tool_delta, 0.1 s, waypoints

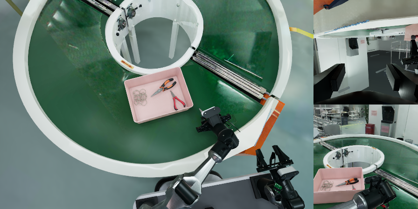R 505 877 38, -22 16 96, -98 -6 -21, 71. L 251 909 194, -12 82 56, -92 13 -38, 32. Camera 996, 0 96 27, 100 0 0

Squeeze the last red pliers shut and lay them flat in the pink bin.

R500500500500500500500 L496495496503499499468
